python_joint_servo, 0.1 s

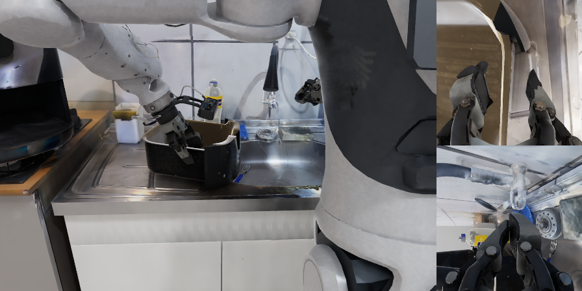R joints -61 -86 71 -86 -16 22 29, 591 -8 157, 76 57 -29, -2 -43 -90, 0. L joints 151 -7 -132 -111 94 -54 19, 264 352 85, 5 -46 -89, -97 20 -16, 43. Camera -481 315 431, 92 -4 -40, -4 -100 0
right.servo_j([-1.064, -1.502, 1.232, -1.492, -0.282, 0.377, 0.499])
right.gripper.move(0.000)
left.servo_j([2.636, -0.123, -2.296, -1.939, 1.635, -0.934, 0.327])
left.gripper.move(0.043)

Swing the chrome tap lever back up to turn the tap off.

left.servo_j([2.640, -0.115, -2.289, -1.934, 1.632, -0.919, 0.326])
